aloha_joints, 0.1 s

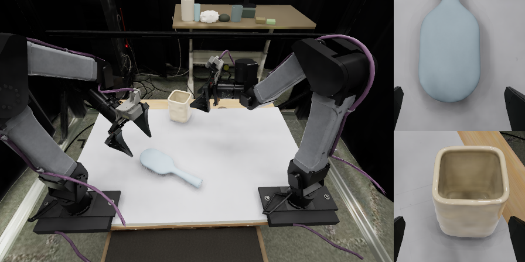R joints 24 101 43 44 -45 -10, 352 -28 132, 34 92 -17, 94 -35 0, 87. L joints -15 87 52 -74 51 113, 155 153 104, -39 -70 -60, -87 49 0, 87. Camera -255 -1 572, 70 -4 -71, -4 -100 2
[-0.266, 1.519, 0.916, -1.287, 0.885, 1.972, 1.00, 0.419, 1.768, 0.756, 0.765, -0.786, -0.176, 1.00]

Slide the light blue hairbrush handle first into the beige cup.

[-0.251, 1.596, 0.859, -1.163, 0.851, 1.990, 1.00, 0.401, 1.875, 0.708, 0.902, -0.788, -0.174, 1.00]
